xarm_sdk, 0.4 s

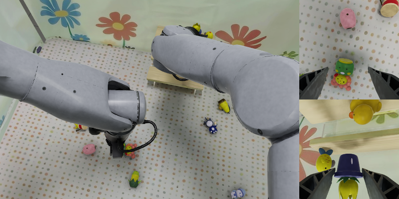R 666 -48 190, 77 -20 -60, 26 96 1, 38. L 308 132 76, -6 15 -99, 97 26 -1, 60. Camera 112 -3 819, 43 8 -90, 18 -98 0
right.set_servo_cartesian([666.4, -47.5, 190.0, 179.1, 53.0, 164.1])
right.set_gripper_position(416)
left.set_servo_cartesian([308.1, 132.2, 75.9, -179.1, -9.5, 104.7])
left.set_gripper_position(652)

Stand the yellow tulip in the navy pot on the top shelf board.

right.set_servo_cartesian([672.3, -47.4, 181.2, 179.1, 52.9, 164.3])
right.set_gripper_position(213)
left.set_servo_cartesian([301.7, 107.1, 76.9, -180.0, -10.0, 94.8])
left.set_gripper_position(666)
